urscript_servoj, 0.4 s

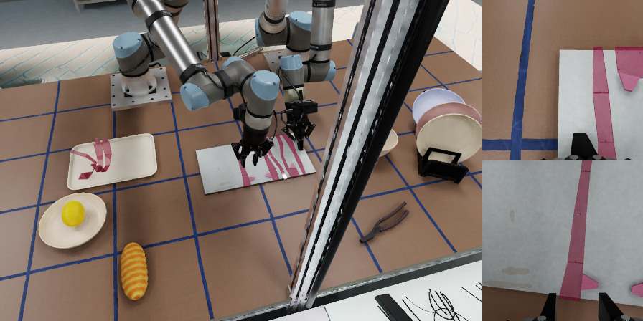R joints 111 -54 78 -113 -98 197, 623 -37 91, 1 -14 -99, -7 99 -14, 36. L joints -98 -118 -133 17 95 -7, 543 183 24, 58 0 -81, 0 -100 1, 0. Camera 1324 -241 918, -65 16 -75, 25 97 0
servoj([1.9370, -0.9361, 1.3640, -1.9644, -1.7133, 3.4303]) # right
rq_move(151) # right
servoj([-1.7170, -2.0584, -2.3218, 0.2979, 1.6528, -0.1305]) # left
rq_move(255) # left

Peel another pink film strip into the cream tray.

servoj([1.9479, -0.8639, 1.3496, -2.0097, -1.7109, 3.5233]) # right
rq_move(152) # right
rq_move(254) # left
